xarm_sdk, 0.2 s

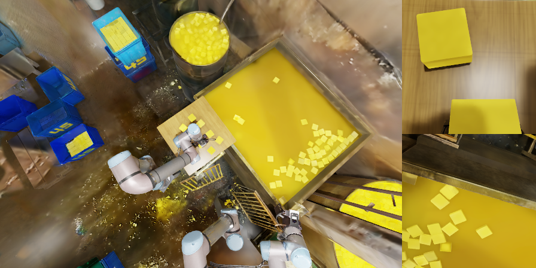R 375 -409 1071, 49 0 -87, 2 100 1, 88. L 433 242 754, -10 -25 -96, -95 31 2, 50. Camera 323 160 2077, 13 9 -99, 57 -82 0
right.set_servo_cartesian([375.0, -409.3, 1070.7, 179.2, 29.4, 178.3])
right.set_gripper_position(850)
left.set_servo_cartesian([432.8, 241.5, 753.8, 179.1, -15.3, -108.1])
left.set_gripper_position(481)

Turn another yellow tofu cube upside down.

left.set_servo_cartesian([435.9, 242.1, 752.7, 179.7, -29.4, -108.2])
left.set_gripper_position(479)
